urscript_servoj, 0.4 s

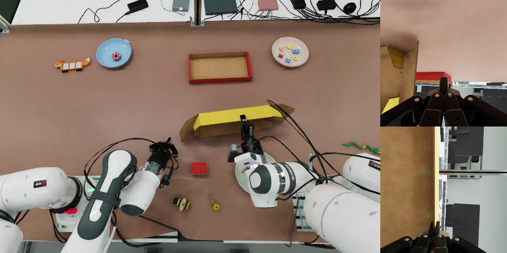R joints 145 27 -59 -156 -91 121 80, 294 -184 156, 98 11 -16, 16 2 99, 4. L joints 12 -62 -111 -165 2 190 78, 218 137 87, 78 -23 -58, 25 97 -5, 0. Camera -12 26 938, 33 2 -94, -1 -100 -2
servoj([2.5263, 0.4685, -1.0288, -2.7210, -1.5933, 2.1174, 1.4004]) # right
rq_move(244) # right
servoj([0.2138, -1.0815, -1.9427, -2.8758, 0.0319, 3.3103, 1.3527]) # left
rq_move(255) # left

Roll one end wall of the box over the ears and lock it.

servoj([2.5207, 0.4663, -1.0257, -2.7173, -1.5994, 2.1325, 1.3962]) # right
rq_move(255) # right
servoj([0.5446, -1.2306, -1.9917, -2.8545, 0.0907, 3.7320, 1.4412]) # left
